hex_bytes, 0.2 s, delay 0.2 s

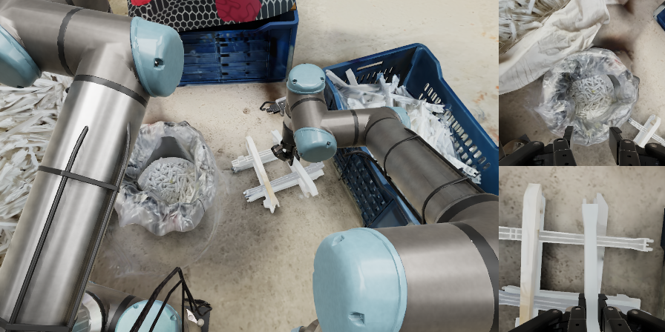R 120 863 483, 2 100 -4, 91 0 41, 15. L -228 550 419, 0 100 0, 61 0 79, 44. Camera 963, 0 88 47, 100 0 0

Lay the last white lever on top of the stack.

80880A8408007FE80AFF580080080080080080080D
